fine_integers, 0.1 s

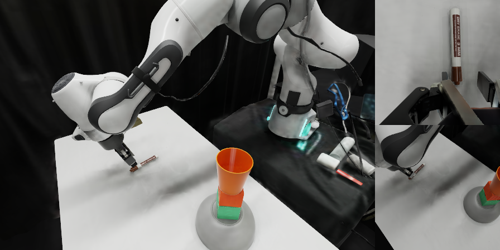R 626 -183 61, -31 -4 -95, -14 99 0, 41. Camera 705 357 554, -43 -71 -56, -85 53 -2
62610,-18270,6058,2034,-28144,315,4061

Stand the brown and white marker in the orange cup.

62241,-18389,4395,2041,-28158,281,4037
